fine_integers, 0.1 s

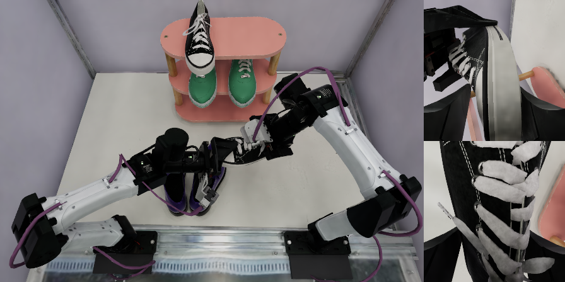R 234 -131 244, -1 55 -84, 92 34 21, 73. L 201 -27 271, 14 -94 -31, 4 32 -95, 52. Camera -165 7 947, 51 2 -86, 1 -100 -2
23424,-13066,24415,-14938,-22960,-6761,7296,20142,-2715,27064,-786,24303,-17573,5200

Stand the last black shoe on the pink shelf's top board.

22930,-14587,25681,-14697,-23447,-6944,8852,20210,-3309,29900,-440,23381,-18208,1172
